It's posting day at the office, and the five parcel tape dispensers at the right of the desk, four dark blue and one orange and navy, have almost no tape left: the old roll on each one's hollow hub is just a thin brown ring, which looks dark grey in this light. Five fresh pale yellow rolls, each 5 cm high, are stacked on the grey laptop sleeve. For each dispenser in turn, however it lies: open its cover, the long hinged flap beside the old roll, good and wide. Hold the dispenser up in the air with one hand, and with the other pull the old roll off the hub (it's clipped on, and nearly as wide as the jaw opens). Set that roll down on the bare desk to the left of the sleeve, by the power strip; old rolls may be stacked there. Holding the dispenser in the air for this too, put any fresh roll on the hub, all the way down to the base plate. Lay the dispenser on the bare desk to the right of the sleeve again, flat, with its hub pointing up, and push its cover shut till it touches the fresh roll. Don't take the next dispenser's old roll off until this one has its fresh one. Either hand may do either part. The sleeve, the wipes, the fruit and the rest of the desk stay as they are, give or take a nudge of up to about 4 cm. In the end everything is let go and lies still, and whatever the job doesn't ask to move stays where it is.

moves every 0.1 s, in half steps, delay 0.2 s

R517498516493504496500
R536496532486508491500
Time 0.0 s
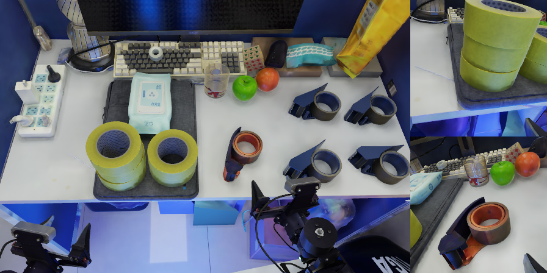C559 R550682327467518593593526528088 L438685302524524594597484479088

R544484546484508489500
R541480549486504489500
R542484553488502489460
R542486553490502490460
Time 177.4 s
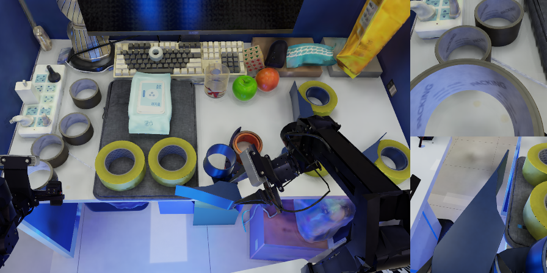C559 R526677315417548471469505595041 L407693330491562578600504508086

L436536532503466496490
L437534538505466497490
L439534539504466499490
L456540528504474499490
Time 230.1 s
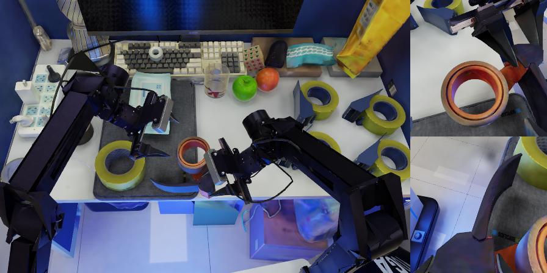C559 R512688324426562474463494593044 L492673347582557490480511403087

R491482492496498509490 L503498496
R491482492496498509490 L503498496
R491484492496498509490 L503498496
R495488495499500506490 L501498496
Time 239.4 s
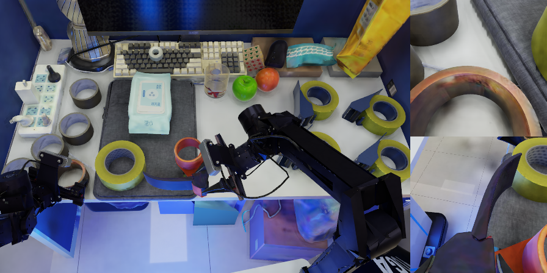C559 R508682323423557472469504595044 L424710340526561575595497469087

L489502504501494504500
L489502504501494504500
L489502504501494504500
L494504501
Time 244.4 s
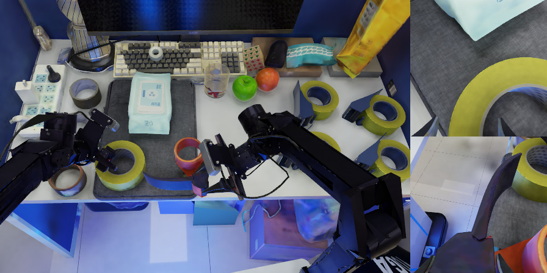C559 R508682323423557472469504595044 L448696353534579551584499446046

L505516503
L504512501500498500460
L504506501500498500460
L502502500500500500468
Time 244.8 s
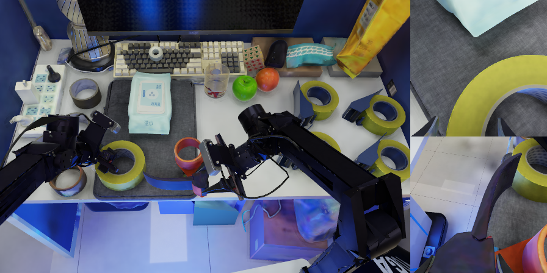C559 R508682323423557472469504595044 L449699353533580550584499446032

L500502500500500500472
L500502500500500500472
L500502500500500498472
hold
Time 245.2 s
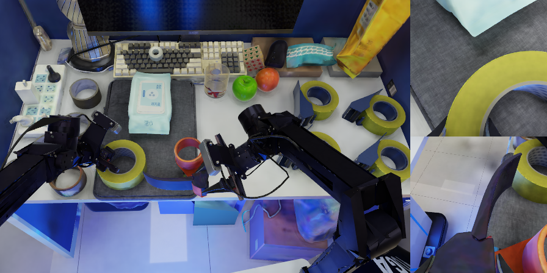C559 R508682323423557472469504595044 L449699353533580551584499446028

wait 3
L502476500
L502454500
L502420500500504498490
L505384507505510497490
L514360509508520491490
L522358502504528489490
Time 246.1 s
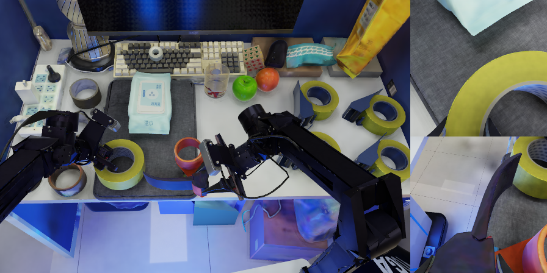C559 R508682323423557472469504595044 L448691353533582548583499445028

L540382482500534488490
L555404468500536488490
L567438452496534487490
L567454450498528487490
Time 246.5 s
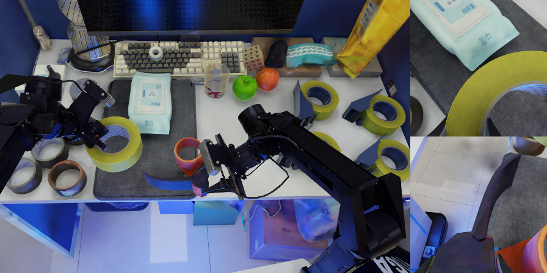C559 R508682323423557472469504595044 L452670353543579544573498432028

L548464465500518490490
L540462471504514491490
L539466471504512491490
L539468469504512489490
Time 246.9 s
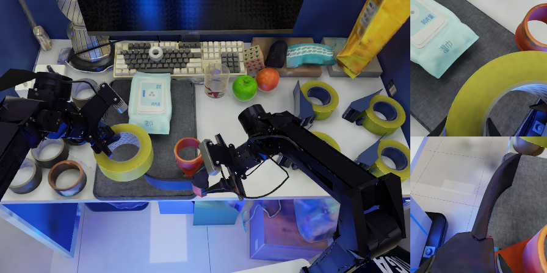C559 R508682323423557472469504595044 L460667347549579536565494424028

L536470473504512489490
L528472481504510491490
L526470485504508491490
L526470485504508491490
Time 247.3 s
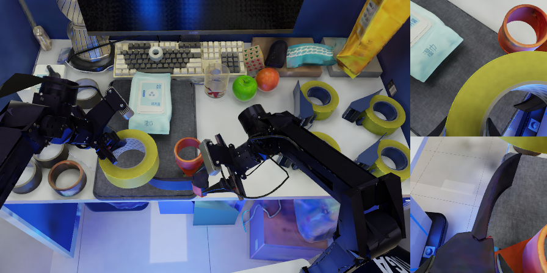C559 R508682323423557472469504595044 L464666343551579534561494421028

L526470483504508491490
L526472481504508491490
L524474480502508490490
L521472486504506491490
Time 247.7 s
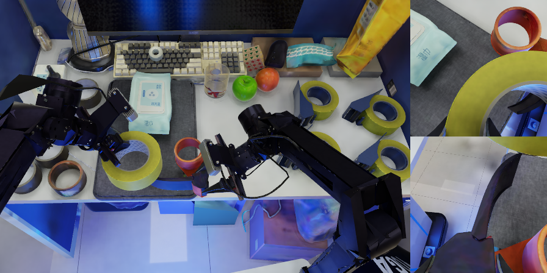C559 R508682323423557472469504595044 L466666341552579533560494420028

L516472491504504491490
L514474493504504491490
L513474495504504491490
L513474495504504491490
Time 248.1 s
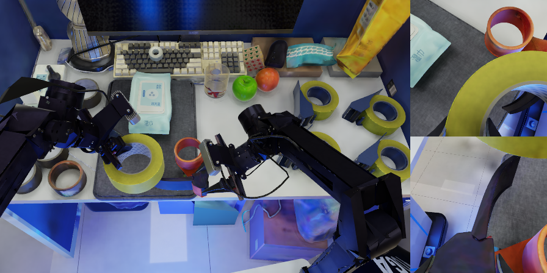C559 R508682323423557472469504595044 L467666340553579532559494419028

L513472495504504491490
L511478496502504490490
L506486499501502494490
L502492498
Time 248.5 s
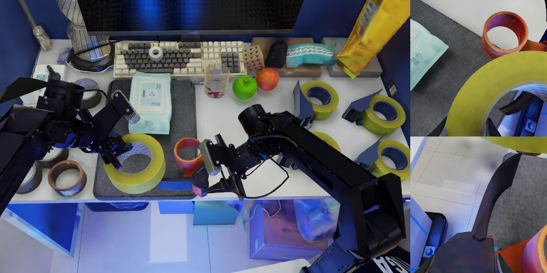C559 R508682323423557472469504595044 L468663339556577532557493418028

L500496500
hold
hold
hold
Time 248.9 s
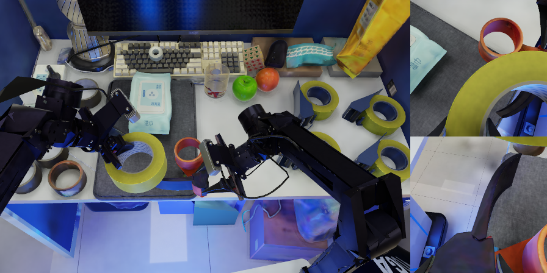C559 R508682323423557472469504595044 L469662339557576532557492418028

L515506517497500495490
L529512537496498491490
L543520551492498488490
L546524554492500488490
L548522555493500486490
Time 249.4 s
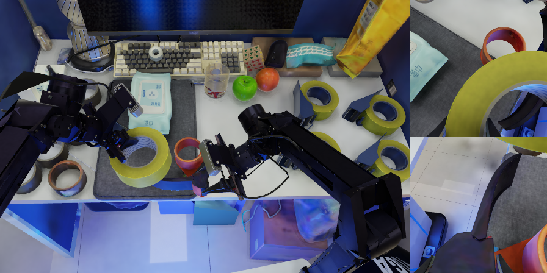C559 R508682323423557472469504595044 L473664345559574531557488419028

L549520553493500484490
L549520553493500484490
L548518555493500484490
L547524542493500486490
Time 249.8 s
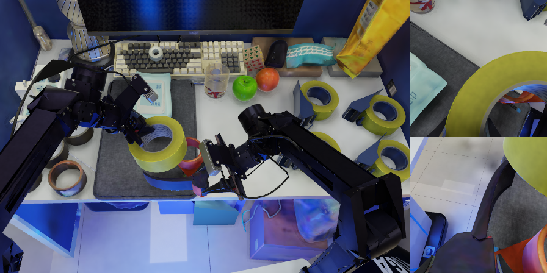C559 R508682323423557472469504595044 L481667355565570529557480420028

L545528530492500488490
L543532509496500491490
L540534494497502493490
L531530488
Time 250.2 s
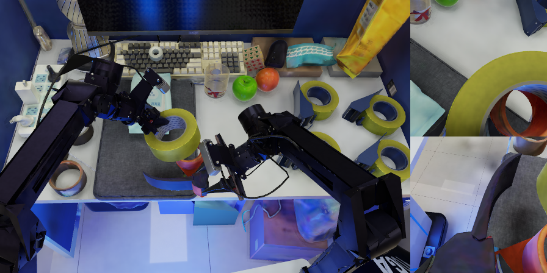C559 R508682323423557472469504595044 L488673362569567527556473422028

L524520491
L522510492
L522502490
L516500491
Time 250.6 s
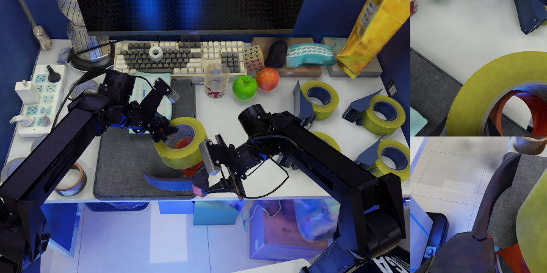C559 R508682323423557472469505595044 L493678360571566525555471422028

L509504496505498505490
L504510501508496510490
L504510501510498512490
L504510501513498517490
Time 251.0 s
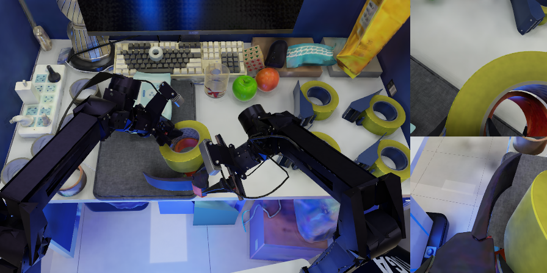C559 R508682323423557472469505595044 L495680358569567526555473421028

L506510499516498522490
L506508501516498522490
L504504501515498517490
L502498500511498515490
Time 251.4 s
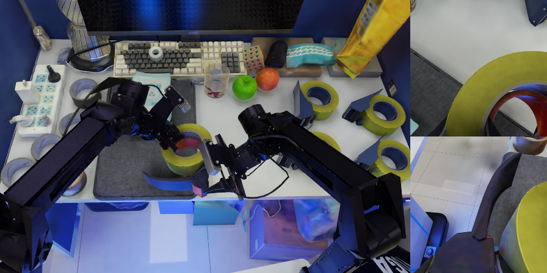C559 R508682323423557472469505595044 L497682358562573531558484420028

L500498500508498512490
L500500500505500507490
L498500500503500505490
hold
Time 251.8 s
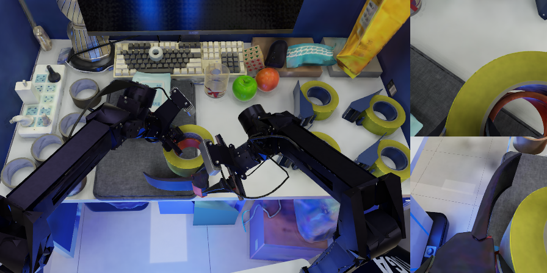C559 R508682323423557472469505595044 L497682358558574534559490420028

L498498500503500505516
L498498500503500505516
L498500500504500503514
R494488499503498507490 L494512501
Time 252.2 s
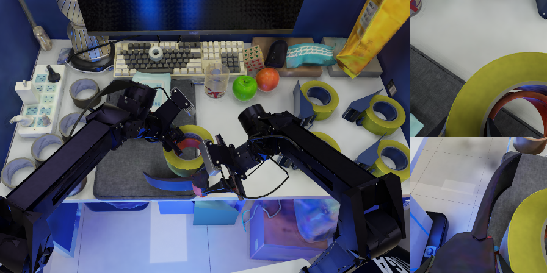C559 R509683323424559472470507595044 L498680358559573535558491419041

R494486501502498509490 L491518502497496505500
R494486501503498507490 L491514502499496506500
R494488501503498507490 L493512503
R498492502 L492494498
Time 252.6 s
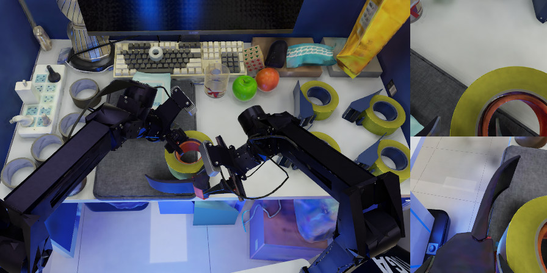C559 R509683323424558472470506595044 L497680358558574536559493420043

R498494500 L491472494
L482450486500496500500
L476436479502494500500
L464446466504488501500
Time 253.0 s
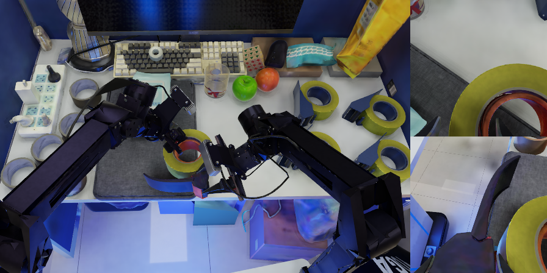C559 R508682323423557472469505595044 L496678357556575535560492420043

L454468454504482501500
R508500510500508500490 L451486449504480501540
R514500519500514502490 L455490452506482499540
R527500536500526502490 L457496452509482498530
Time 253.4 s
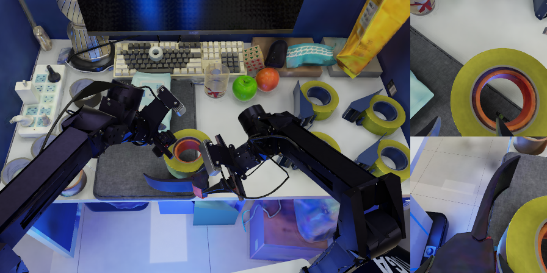C559 R508682323423557472469504595044 L488671348552575541566495425057

R538502546500534502490 L457500450509482496511
R544500556501540504490 L457502452509484496500
R545498560501542504490 L459504453509484496500
R545502562501542506490 L459508453509484496500
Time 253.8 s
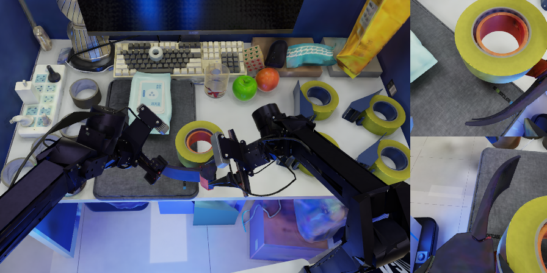C559 R515681331417555489488502599044 L480672337549573548573496432087

R544504564501542506490 L459510453511484496500
R545516562503542505490 L461512451511484494500
R545524562504544503490 L461512451511484494500
R543538560504542503490 L461512451511484494500
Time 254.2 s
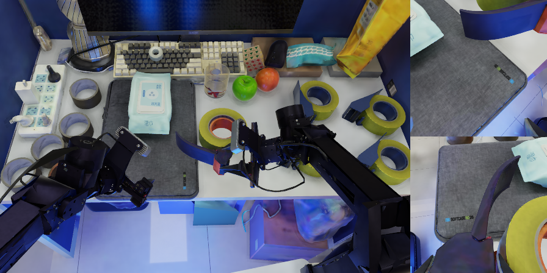C559 R523682341415551511514502599044 L472675326546569556579498438087

R545548560504542499490 L460512453511484494500
R543558558507540497490 L467510461509486494500
R541562557507540497490 L472508466509486494500
R534562546507530497490 L480504478507490495500
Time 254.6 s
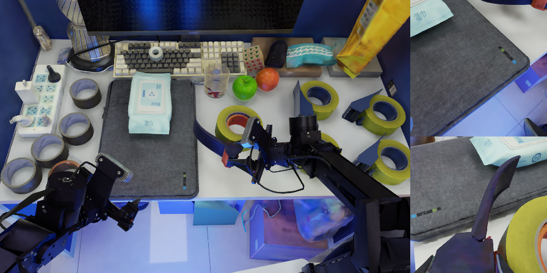C559 R530689349417547529535504594044 L465678316543565563583499445087

R529558539507520495490 L486504487507492497500
R523552527507510493490 L490502490505494497500
R518548520507506493490 L490502490504494499500
R513538515507502493490 L492500490505494497500
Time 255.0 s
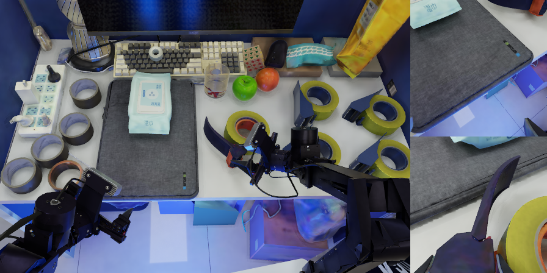C559 R534700352419546537544505590044 L462679311541561568586499449087

R512530511506502493490 L492504490505494497500
R513526507500504492490 L492502490505494497500
R511522506497506493490 L492502488504494499500
R511520506495508493514 L490502488504494499500
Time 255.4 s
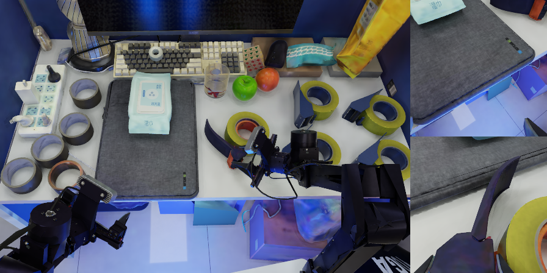C559 R534703353418545536541500591044 L460679309540559570587499451087

R511520506495508493508 L490504490504494499500
R520506504495510493506 L490504490505494497500
R531500498490512490500 L490502488505494497500
R533480497490512490500 L490500488505494497500
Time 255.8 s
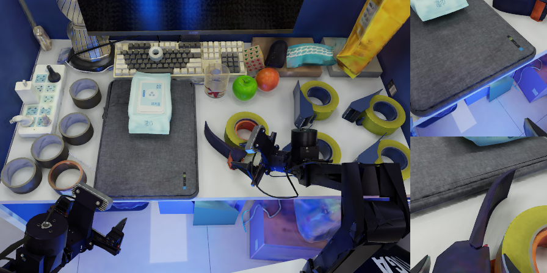C559 R534701354417543536540499592052 L459680306538557572588500453087

R530466494489510492500 L490502490504494499500
R509466496484516487500 L493504494
R494474499479522482500 L496504499
R485488505475532472500
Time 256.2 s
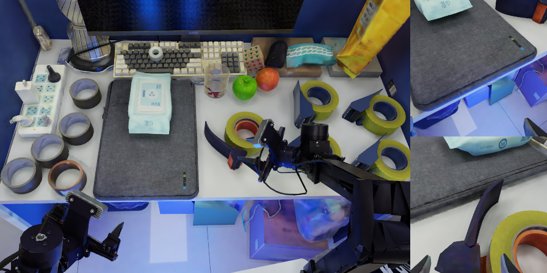C559 R537691354419544538542498591052 L457680304537555575589500455087

R490502510473536472500
R496512511475534474500
R502518511477532475460
R502520509479530473460
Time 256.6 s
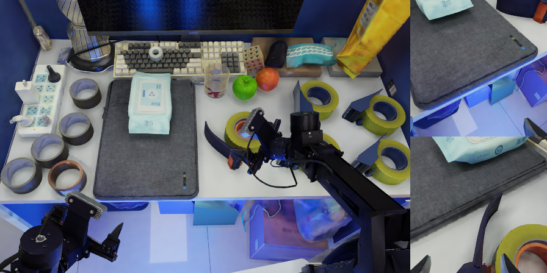C559 R531684354428556542551501586052 L457680304537555575590500456087

R505520507481528474461
R511522506484526478480
R513524507486524479495
R511524506484524478500
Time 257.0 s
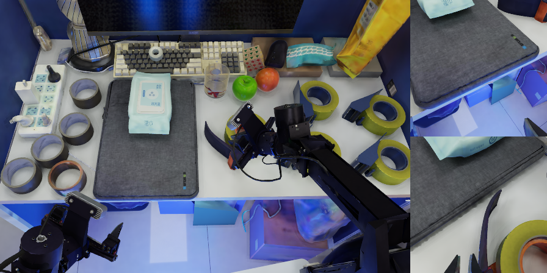C559 R527683355437565543558502581000 L457681304537555575590500456087

R511524508486524479500
R515524507486522479500
R517524506488522479500
R522524504491518482500
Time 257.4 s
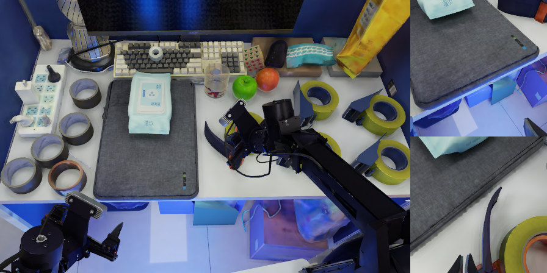C559 R525683355444571542563503578000 L457681304537555575590500456087

R524524505495516487500
R525522507496514487500
R523522507496514489500
R523522507496514489500
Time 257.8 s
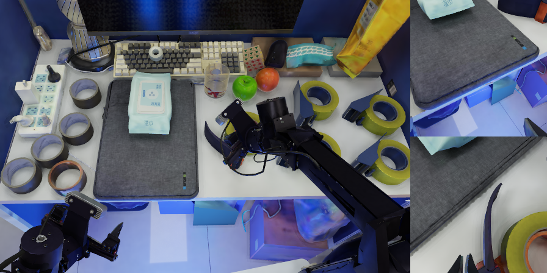C559 R524684355447573542564503577000 L457681304537555575590500456087

R520518504496510491500
R514512503497506493500
R508506502
R504502501
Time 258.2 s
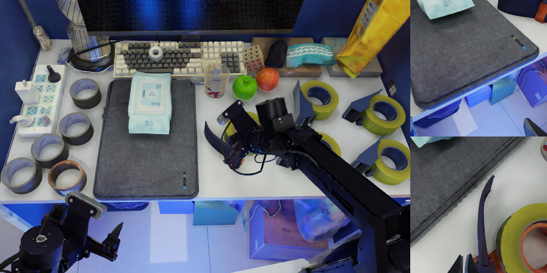C559 R527686355452576543568501573000 L457681304537555575590500456087

hold
hold
hold
R481510513498504498500
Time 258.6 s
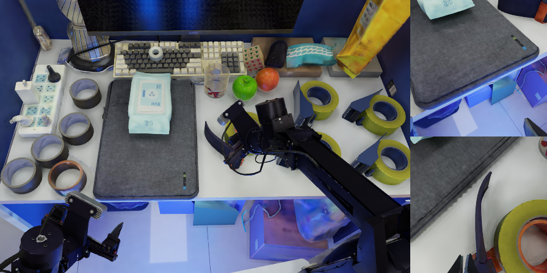C559 R527686356453577544568501573000 L457681304537555575590500456087

R462518525497508495500
R448520536497512495500
R447518542499516496500
R450526545496518497500
R452532543496520497500
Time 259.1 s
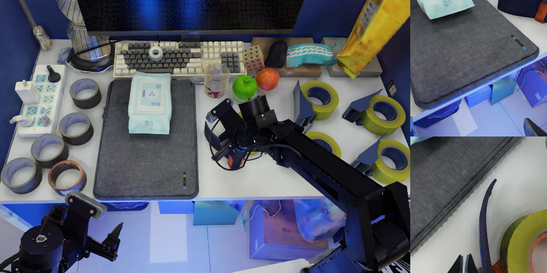C559 R519691361459580543573501569000 L457681304537555575590500456087

R464544536498518498500
R472550527500514498500
R491550525502508500500
R503546523
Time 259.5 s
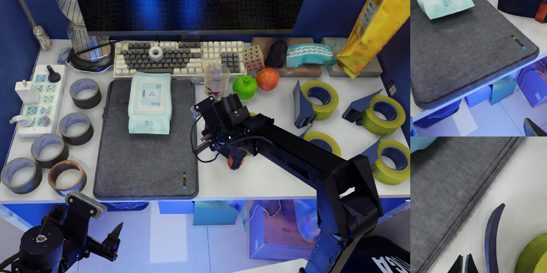C559 R512701366466583544579501561000 L457681304537555575590500456087

R517524536
R529506549
R534492552
R536494544
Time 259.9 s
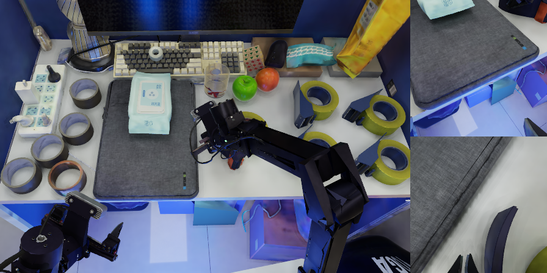C559 R515708372466583545581501558000 L457681304537555575590500456087

R531498531
R532502523
R526474511
R516446503
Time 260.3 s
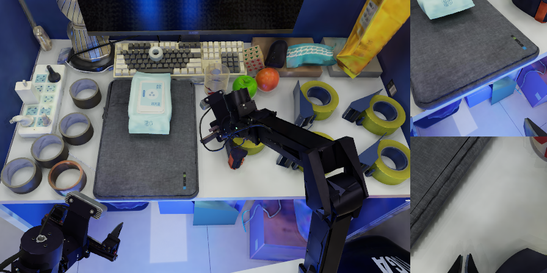C559 R520706378463581546580502560000 L457681304537555575590500456087

R511424486506502501500
R511410474515504507500
R517434455514504509500
R520460443514504509500
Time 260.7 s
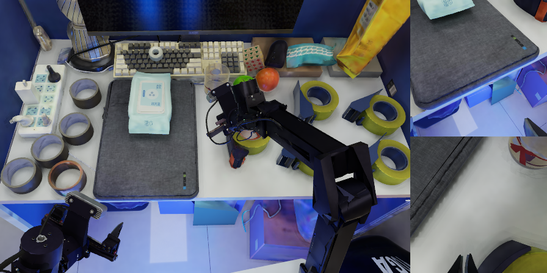C559 R524695377465580549581501558000 L457681304537555575590500456087

R521476439514504509540
R518476440514504509540
R518478442515504507540
R518482440513504507540
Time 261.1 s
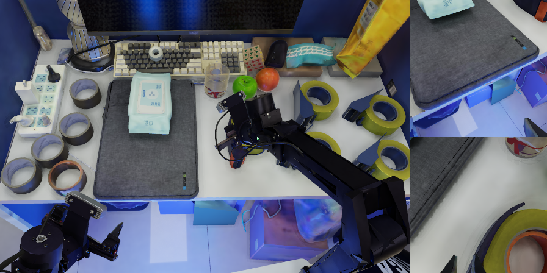C559 R529690364462575555583501556028 L457681304537555575590500456087

R520486441513504507540
R520486441511504506531
R520488441511502506515
R521492439511502506505
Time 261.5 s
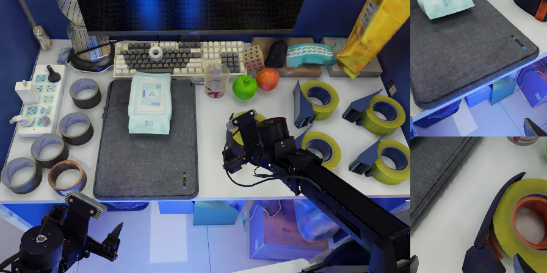C559 R533689351461570560584500554082 L457681304537555575590500456087

R521494437509502506500
R521494439509502504500
R523498437507502504500
R524502433505502503500
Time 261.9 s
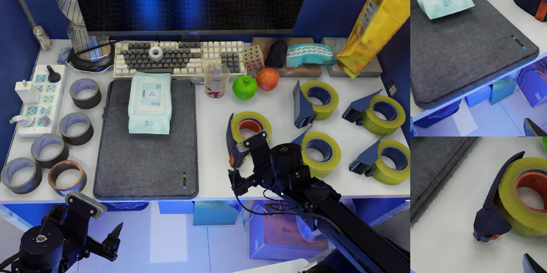C559 R537688338460565565585500553086 L457681304537555575590500456087

R524502433504502503500
R523504437504502503500
R517506458
R515506466500502500500
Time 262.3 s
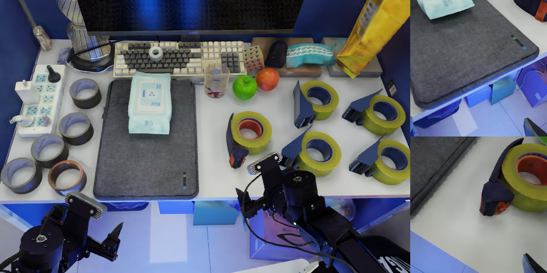C559 R541687325458561567585500553086 L457681304537555575590500456087

R515502466502502500500
R513502466
R512506470500502500500
R507504483
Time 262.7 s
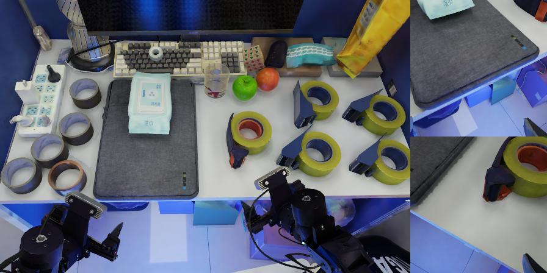C559 R544688319458560568585500552086 L457681304537555575590500456087

R507504487
R506502489
R507500487502502500500
R507500487
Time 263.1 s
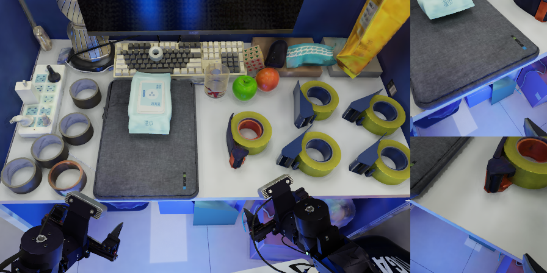C559 R545688316458559569586500552086 L457681304537555575590500456087

R507502487
R507502485
R504502491502500500500
R503500496
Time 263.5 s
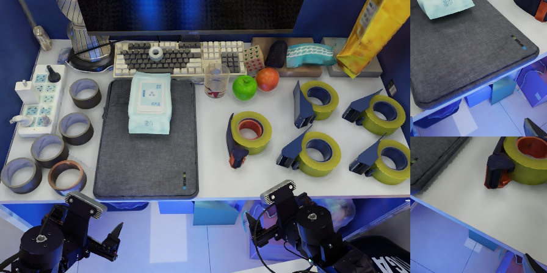C559 R546689313458559569586500552086 L457681304537555575590500456087

hold
hold
hold
hold
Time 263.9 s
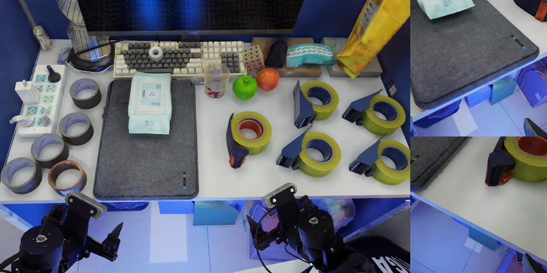C559 R547689312458558569586500552086 L457681304537555575590500456087

hold
hold
hold
hold
